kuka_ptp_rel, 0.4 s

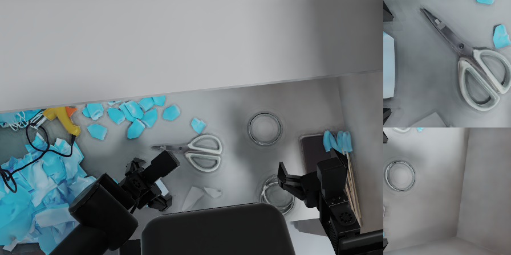R joints 58 -10 -4 -141 -5 28 4, 250 -242 164, 79 10 -60, 15 -99 4, 107. L joints 8 32 -44 -117 -4 64 -20, 240 98 3, 19 -31 -93, -85 -52 0, 101. Camera 152 18 1208, 18 -2 -98, -11 -99 0

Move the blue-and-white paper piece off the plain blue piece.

L: PTP_REL {A1 0.08, A2 0.23, A3 0.12, A4 -0.89, A5 -0.02, A6 0.51, A7 -0.03}
L: GRIP(77.7)
